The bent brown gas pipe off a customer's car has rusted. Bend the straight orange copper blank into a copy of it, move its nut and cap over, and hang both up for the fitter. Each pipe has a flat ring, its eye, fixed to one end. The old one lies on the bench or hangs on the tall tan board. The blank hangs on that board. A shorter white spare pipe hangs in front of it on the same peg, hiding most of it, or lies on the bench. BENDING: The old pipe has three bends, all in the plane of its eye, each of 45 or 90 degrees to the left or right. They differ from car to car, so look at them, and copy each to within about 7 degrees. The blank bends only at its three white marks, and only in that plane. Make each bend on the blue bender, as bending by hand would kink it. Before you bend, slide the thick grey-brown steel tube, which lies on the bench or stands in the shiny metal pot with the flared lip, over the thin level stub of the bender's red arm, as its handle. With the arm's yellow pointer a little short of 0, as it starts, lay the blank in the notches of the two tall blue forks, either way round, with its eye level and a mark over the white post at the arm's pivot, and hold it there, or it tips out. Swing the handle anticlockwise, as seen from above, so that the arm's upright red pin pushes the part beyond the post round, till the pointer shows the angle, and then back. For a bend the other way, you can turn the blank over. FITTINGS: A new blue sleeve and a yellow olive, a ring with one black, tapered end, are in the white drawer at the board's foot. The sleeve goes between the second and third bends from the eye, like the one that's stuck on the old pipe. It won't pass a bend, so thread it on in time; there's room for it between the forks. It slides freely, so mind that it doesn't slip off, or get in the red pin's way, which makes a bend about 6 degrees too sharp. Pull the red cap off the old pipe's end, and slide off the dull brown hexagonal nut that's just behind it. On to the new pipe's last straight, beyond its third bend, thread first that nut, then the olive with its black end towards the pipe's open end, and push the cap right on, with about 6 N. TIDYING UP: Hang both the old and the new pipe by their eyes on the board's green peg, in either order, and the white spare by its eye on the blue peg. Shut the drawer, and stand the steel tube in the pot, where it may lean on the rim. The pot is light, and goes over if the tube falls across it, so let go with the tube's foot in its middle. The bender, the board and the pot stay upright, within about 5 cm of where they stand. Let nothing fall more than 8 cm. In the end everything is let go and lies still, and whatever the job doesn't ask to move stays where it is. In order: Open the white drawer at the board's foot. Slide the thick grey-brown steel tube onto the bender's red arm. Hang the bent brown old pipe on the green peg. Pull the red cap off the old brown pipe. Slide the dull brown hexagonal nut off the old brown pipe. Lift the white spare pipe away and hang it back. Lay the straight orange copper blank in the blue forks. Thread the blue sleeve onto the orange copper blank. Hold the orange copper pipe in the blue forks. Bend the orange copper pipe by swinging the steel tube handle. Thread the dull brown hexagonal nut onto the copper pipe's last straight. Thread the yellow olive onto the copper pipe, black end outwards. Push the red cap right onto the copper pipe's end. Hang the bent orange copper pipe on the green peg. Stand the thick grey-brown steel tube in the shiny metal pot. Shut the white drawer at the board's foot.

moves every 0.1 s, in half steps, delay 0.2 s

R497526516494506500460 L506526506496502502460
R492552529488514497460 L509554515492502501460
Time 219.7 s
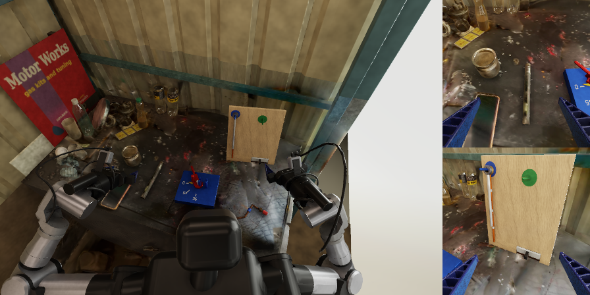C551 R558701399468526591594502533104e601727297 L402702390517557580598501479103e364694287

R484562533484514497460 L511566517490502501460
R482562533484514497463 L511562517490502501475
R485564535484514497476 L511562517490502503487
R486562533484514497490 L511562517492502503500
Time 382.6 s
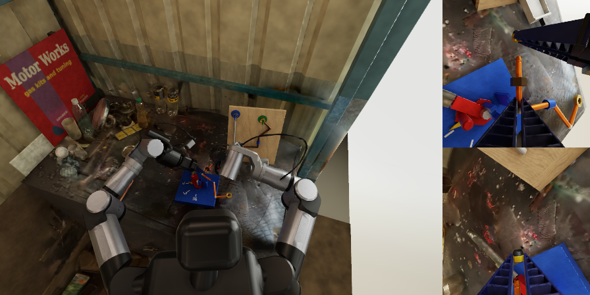C551 R495730419482576562563557448015e568686350 L482730402573568508561441447007e402689342

R490498493
R492498495
R496498496
hold
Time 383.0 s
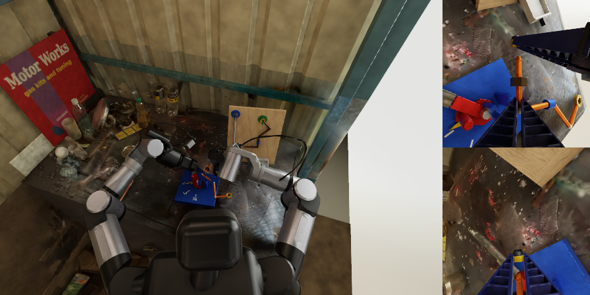C551 R493730418481576562563558448015e567686351 L482730402573568508561441447007e402689342

hold
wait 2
R498498496502500502490
R497498492504500504490
R496500494
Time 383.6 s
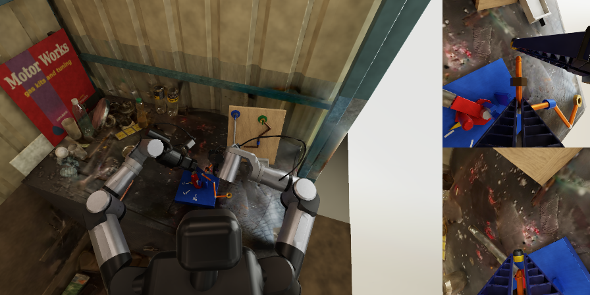C551 R492730417481576562563558448015e567686351 L482730402573568508561441447007e402689342

R494500494502500504490
R495498492504500504490
R493498489
R493500491
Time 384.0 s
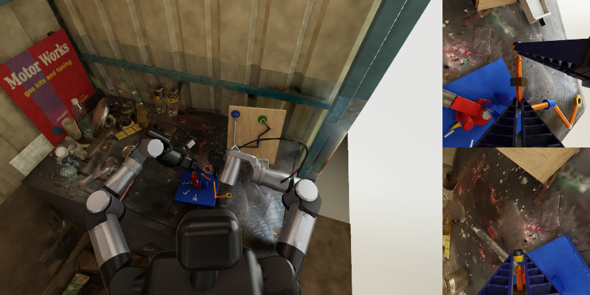C551 R491730416480574564561561449015e568687350 L482730402573568508561441447007e402689342

R493500491
R493500491
R491500491
R491500489
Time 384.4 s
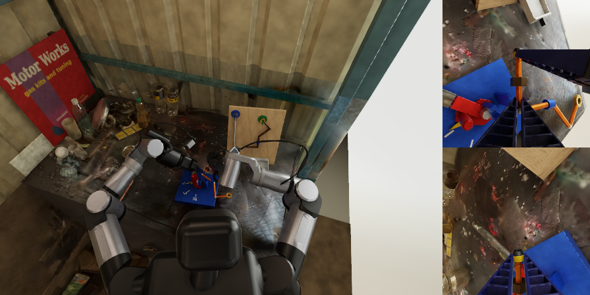C551 R490730414479573565560562450015e569687350 L482730402573568508561441447007e402689342

R491500489
R491500491
R491500489
R491500489
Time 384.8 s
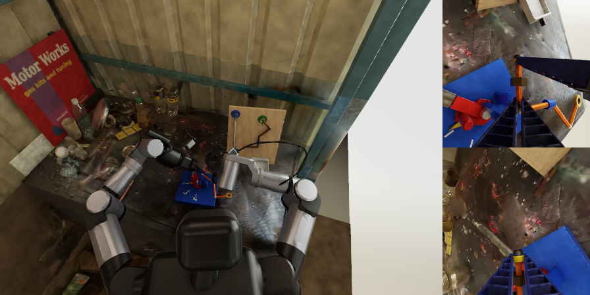C551 R489729413479573565560562450015e568687350 L482730402573568508561441447007e402689342

R491500489
R489500489
R491500489
R494500494
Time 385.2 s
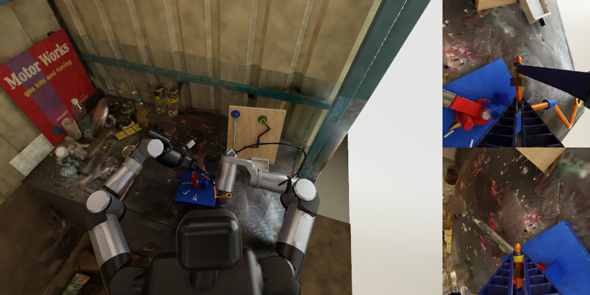C551 R487730411479573565560562450015e567687351 L482730402573568508561441447007e402689342

hold
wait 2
R498500500500500500517
R498500500500500500517
R500500500500500500513
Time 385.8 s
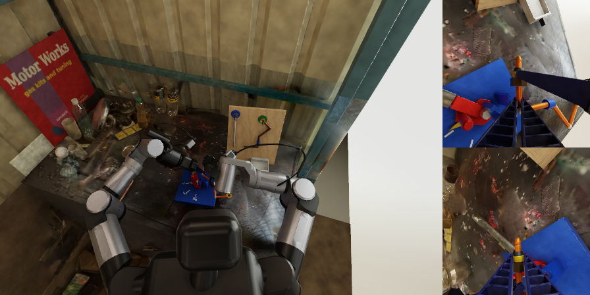C551 R486730410479573565561562450016e566687351 L482730402573568508561441447007e402689342

hold
hold
hold
hold
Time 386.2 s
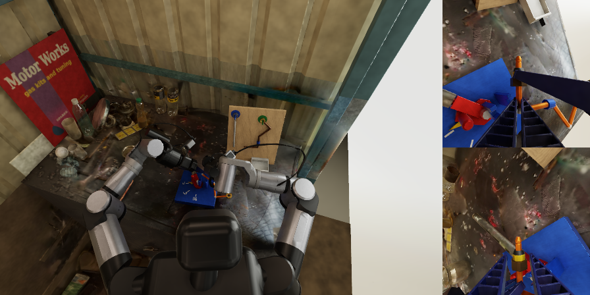C551 R486730409479573565561562450030e566687351 L482730402573568508561441447007e402689342

R507480480498502502500
R513460459
R506460468500500502500
R503468460492508505500
R506466446483518511500
R501466456489514509500
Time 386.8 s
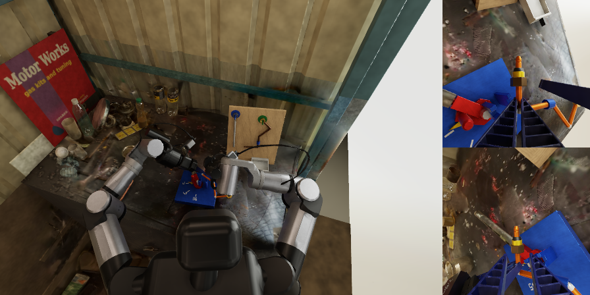C551 R488724404479574564560562449030e568684350 L482730402573568508561441447007e402689342

R503468454487514509500
R506468440481520511500
R503468456487516509500
R503478456487516509500
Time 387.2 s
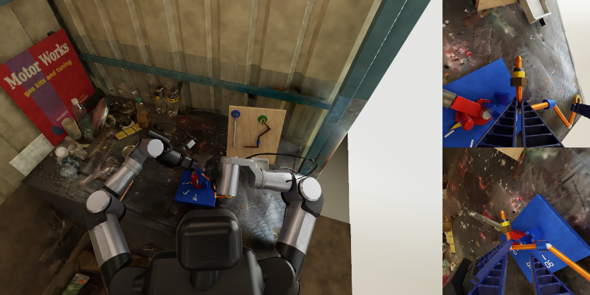C551 R489719393481580557548558435030e567679350 L482730402573568508561441447007e402689342

R506482442481524513500e505460486
R506490442479526513500e507456484
R508500450479526509500
R505516452477528508500
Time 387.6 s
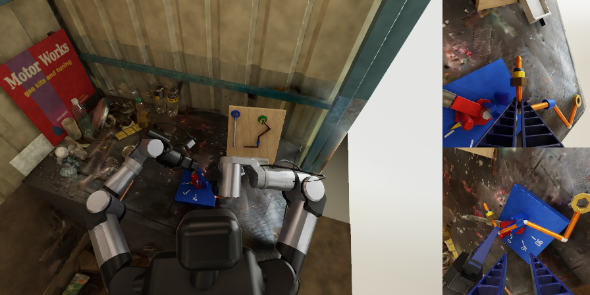C551 R491714381483586548529551419030e567673348 L482730402573568508561441447007e402689342

R505520456479528509500
R505524454479528507500e505478490
R505524454477528506500e507474488
R509522457480530505500
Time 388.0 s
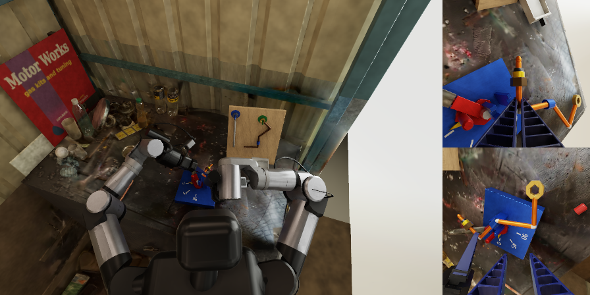C551 R492717371487592537507538408030e567670347 L482730402573568508561441447007e402689342

R507524456480530503500
R507530458480530501500
R505536458480530501500e498490496
R507550464480530501500e500496498
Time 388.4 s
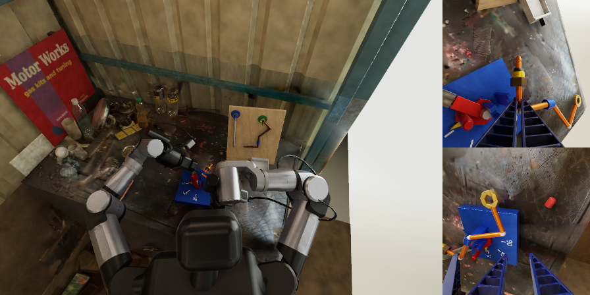C551 R493721363490596527487525404030e568667346 L482730402573568508561441447007e402689342

R508560474482532499500
R508570478482530497500
R503568484484524497500
R503558488488520497500
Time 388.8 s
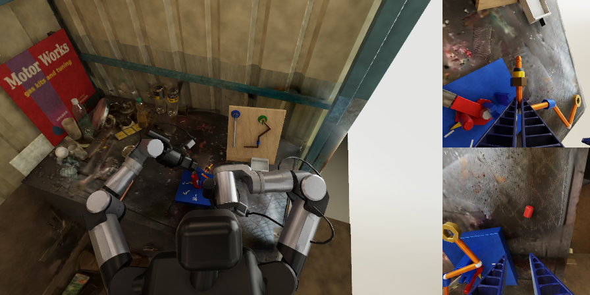C551 R495733355495599513462510408030e567668347 L482730402573568508561441447007e402689342

R500532494494510500500
R500526496494508500500
R500530496494510500500
R500532496494510500500
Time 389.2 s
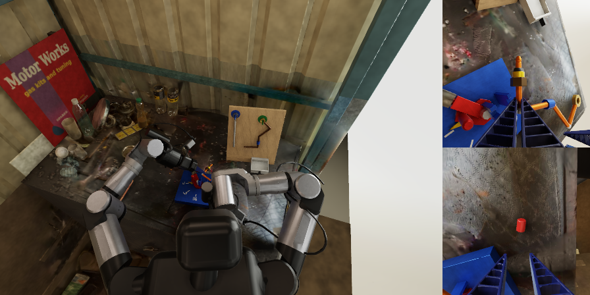C551 R496742353498600507451505413030e566673349 L482730402573568508561441447007e402689342

R500524496494508500500
R500520496496506500500
R498516498496506500500
R498514498
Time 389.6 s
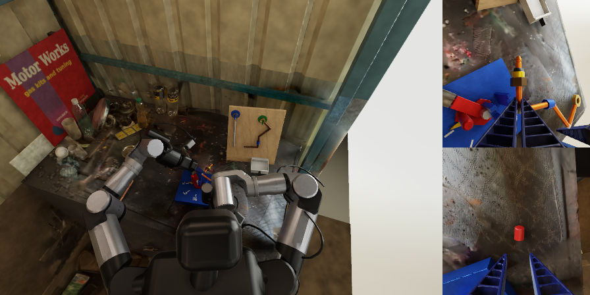C551 R496748353499600503445502416030e565675349 L482730402573568508561441447007e402689342

R498514498498504500500
R500514500498506500500
R500514498496504500500
R498508498
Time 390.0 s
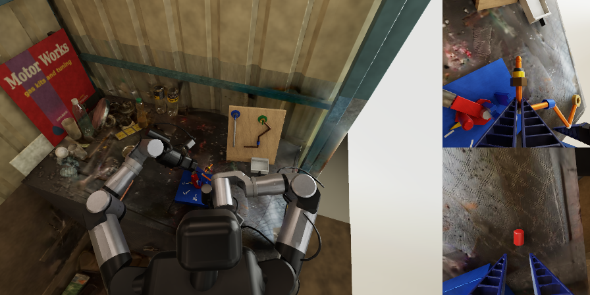C551 R496751353500600502443501418030e565677350 L482730402573568508561441447007e402689342

R498504500
hold
hold
hold
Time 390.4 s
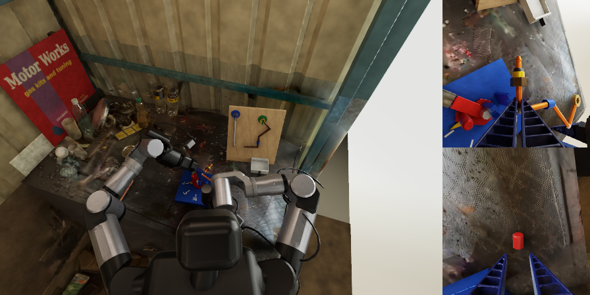C551 R496752352500600500442500419030e565678350 L482730402573568508561441447007e402689342

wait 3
R500514500
R500526500
R502528496
R500522496
R500518496
R500514496
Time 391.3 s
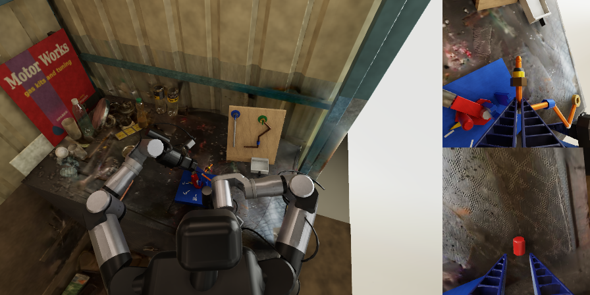C551 R496756353499600500442500419030e565680351 L482730402573568508561441447007e402689342

R502510496
R500510498
R500512498
R500512498
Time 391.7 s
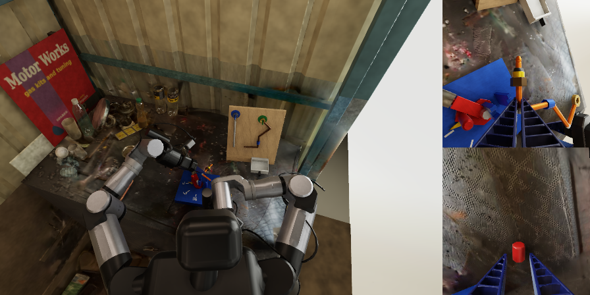C551 R496759352500600500442500419030e565681351 L482730402573568508561441447007e402689342

R500508498
R500504498500500500470
R500502498500500500470
R500500498500500500484
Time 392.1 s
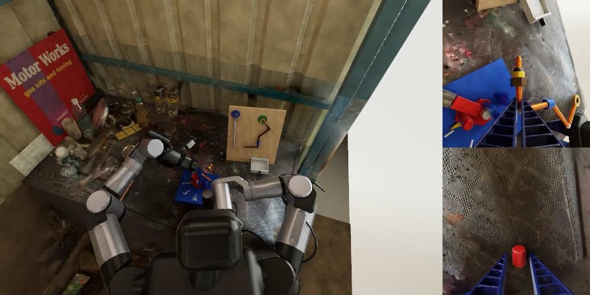C551 R496761352500600500442500419023e565682351 L482730402573568508561441447007e402689342

R500500498500500500486
R500500498500500500486
R500500498500500500486
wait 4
R502476500
R504454500
R519446517506490500490
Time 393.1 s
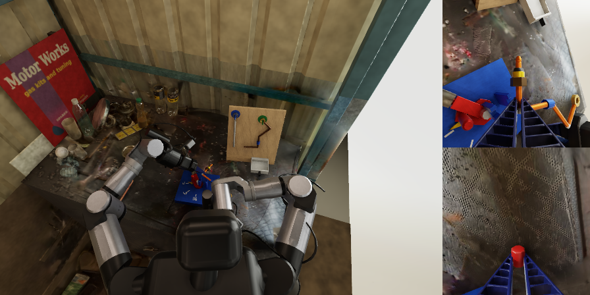C551 R496760352500600500442500419015e565682351 L482730402573568508561441447007e402689342

R534450527510482501490
R548458532512478501490
R554464532512472501490
R544478523508480501490
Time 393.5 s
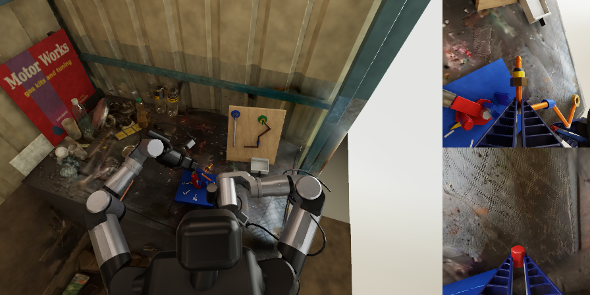C551 R500752354499600503447502415015e569677348 L482730402573568508561441447007e402689342

R542478525510480501490
R550472532512474503490
R538476525510482503490
R536478527508480501490e536504473
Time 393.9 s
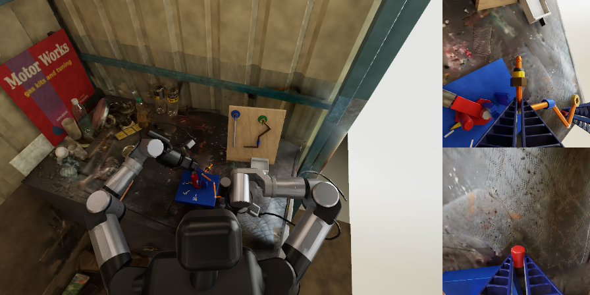C551 R511745361497599511466510406015e581675341 L482730402573568508561441447007e402689342

R544472535512470501490e543504463
R534478529508484503490
R530480528508484503490
R537474537512472501490
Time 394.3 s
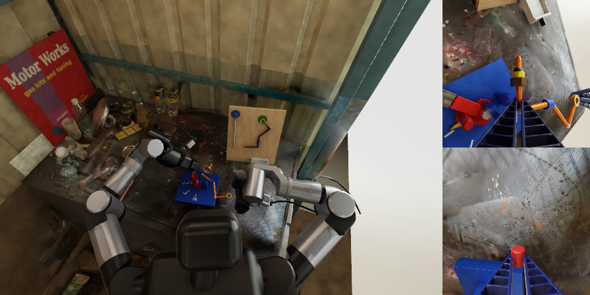C551 R519741367494598518483516403015e590674334 L482730402573568508561441447007e402689342

R537470549516470501490
R522472552516470503490
R504478556514470503490
R492480558514468503490
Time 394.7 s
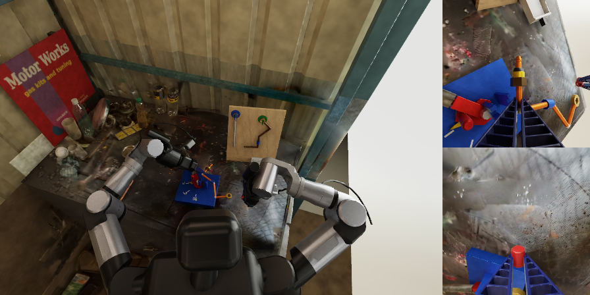C551 R526736375489596525504525403015e595674328 L482730402573568508561441447007e402689342

R474486560514468503490
R463490564514472503490
R471494542508482503490
R473494540508484501490
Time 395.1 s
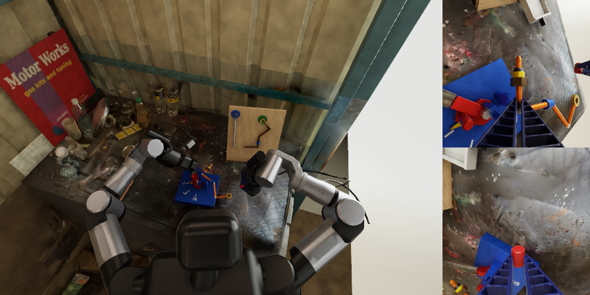C551 R524733385481594530523534409015e594675329 L482730402573568508561441447007e402689342

R460494551510476501490
R465494544508480501490e472524532
R467494546510482501490e472524530
R458496551510478503490
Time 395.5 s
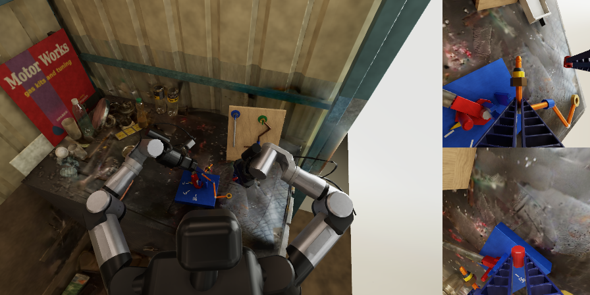C551 R515732395475591533539541418015e588678337 L482730402573568508561441447007e402689342

R461496547508480503490
R462496549510482503490
R456496553510480501490
R458498549508480501490
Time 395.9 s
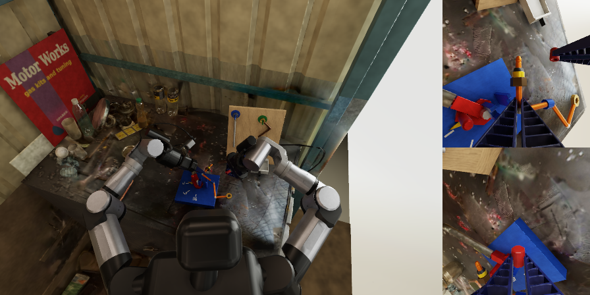C551 R507731405469588535551547428015e581682343 L482730402573568508561441447007e402689342

R478496532506490502490
R484498525504492502490
R480498525504490500490
R476496524504490500490
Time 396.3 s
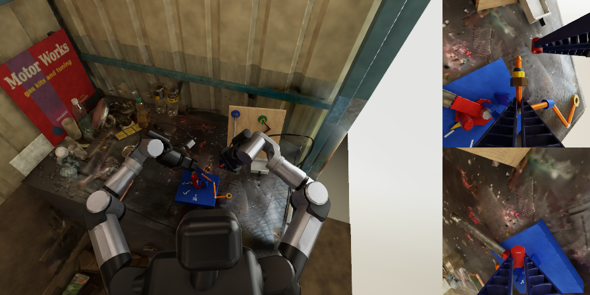C551 R500731412464586535558550436015e575684347 L482730402573568508561441447007e402689342

R482496521504492500490
R487498517504494500490
R489498515
R491498513502496500490
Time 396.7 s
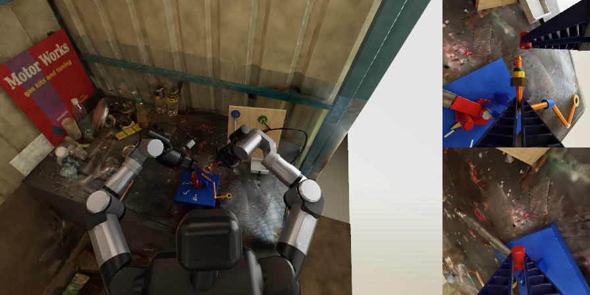C551 R496731416461585535563552442015e570685349 L482730402573568508561441447007e402689342

R495498508
R494498502
R490498499
R486498497502498500490
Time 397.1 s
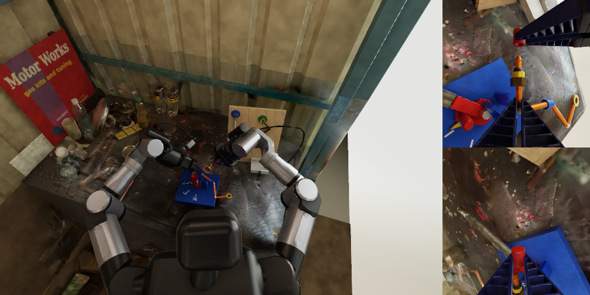C551 R494731418460585535565553445015e567685351 L482730402573568508561441447007e402689342

R492498497
hold
hold
hold
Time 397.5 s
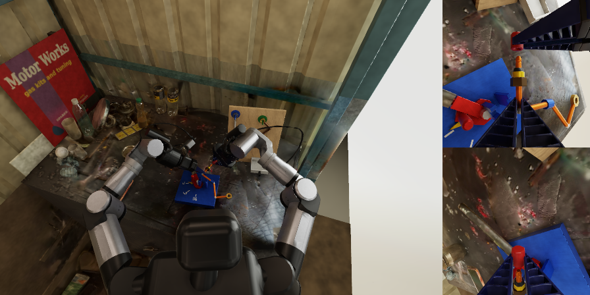C551 R492731418460585535565553446015e567685351 L482730402573568508561441447007e402689342

hold
R498498498502500504490
R494498494502500506490
R496500494
R495498492500498504490
R495498492
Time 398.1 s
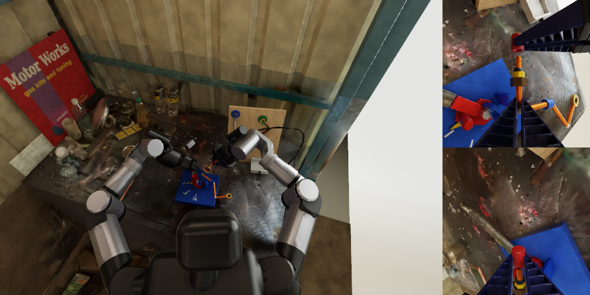C551 R492730417458583536564555446015e568686350 L482730402573568508561441447007e402689342

R495500492
R495500492
R496500494
R496500494
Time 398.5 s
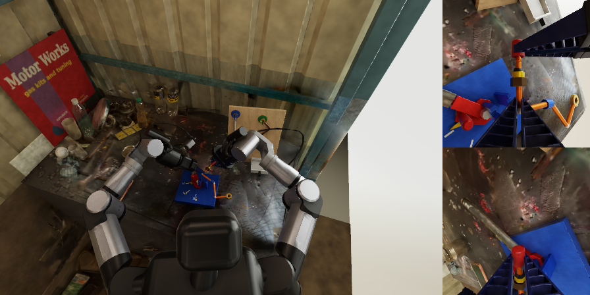C551 R490730415456583535563556447015e569686350 L482730402573568508561441447007e402689342

R494500494
R492500493
R493500491
R491498489
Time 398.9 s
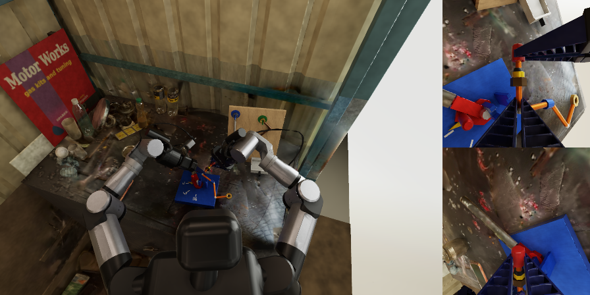C551 R490730414457583536563556446015e569686350 L482730402573568508561441447007e402689342

R489498489
R489500491
R491500491
R489498489
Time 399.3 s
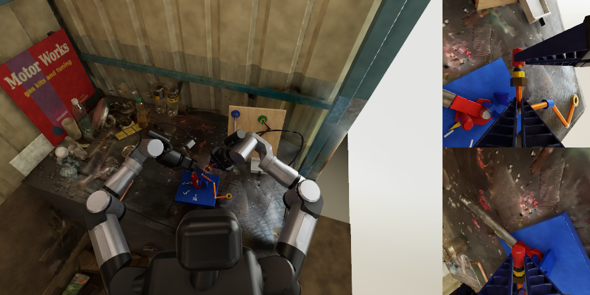C551 R489730413457583536563556446015e570686350 L482730402573568508561441447007e402689342

R489498489
R489498491
R491498491
R491498491
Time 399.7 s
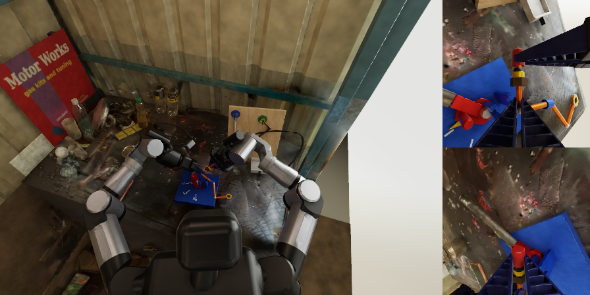C551 R489730413458583536563556446015e570686350 L482730402573568508561441447007e402689342

R491498491
R489498491
R489498491
R491498491
R489498489
R487498489
R492500495500498504490
R498500502
R498500500500498502522
R498500498498500502522
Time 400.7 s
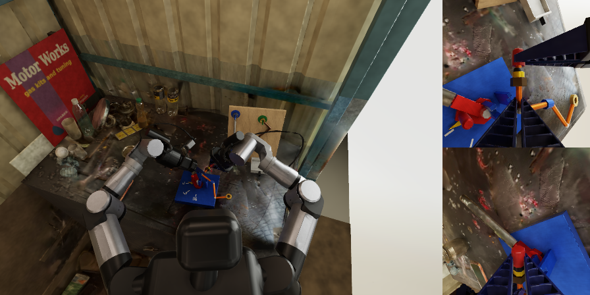C551 R489730413457583537563556446015e570686350 L482730402573568508561441447007e402689342

R498500498498500500517
hold
hold
hold
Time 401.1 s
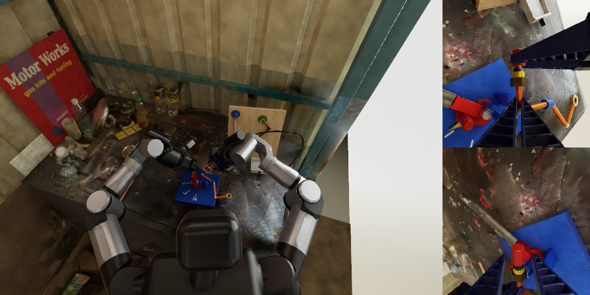C551 R488730413456582536563557446036e570686349 L482730402573568508561441447007e402689342

hold
R513478485498502500500
R526456472496504500500
R525460458490512501495
R518484447480522499495
R514498441476524496500
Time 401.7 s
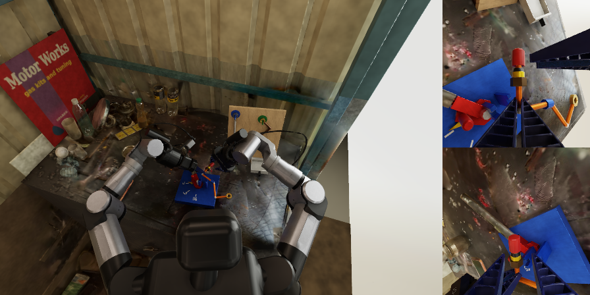C551 R492725409458584535561555442035e572683348 L482730402573568508561441447007e402689342

R514498441476526498500
R516500439474526498500
R516502439474526496500
R516502441474526496500
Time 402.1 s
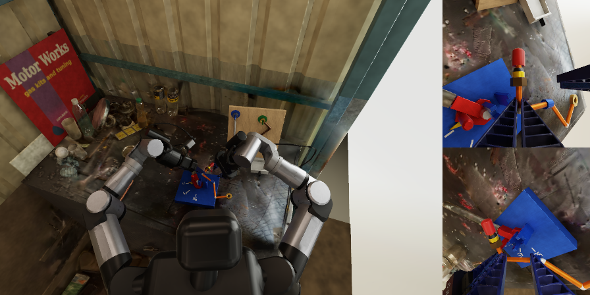C551 R495725397464590527548542423031e575680346 L482730402573568508561441447007e402689342

R516500441476526498500e508502497
R511500465486514499500e504506498
R506500468488512499500
R509500463484518499500
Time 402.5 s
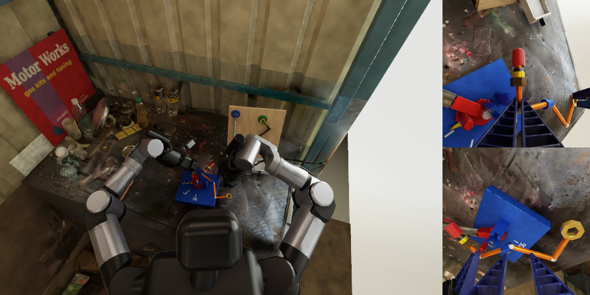C551 R498725385470594517533526409031e576678345 L482730402573568508561441447007e402689342

R511500463484516499500
R507500480492508499500
R505500484494506500500
R505500480492508499500
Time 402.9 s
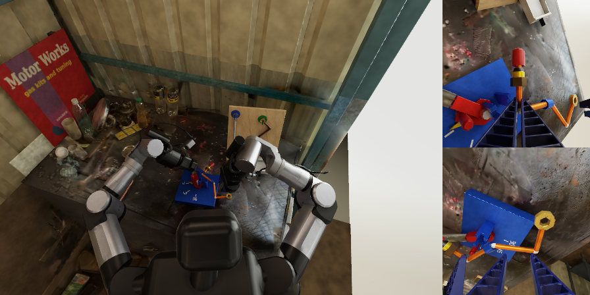C551 R500725379472595510523517404031e577678344 L482730402573568508561441447007e402689342

R505500480492508499500
R505500484494506500500
R503500486494506500500
R503500486494506500500
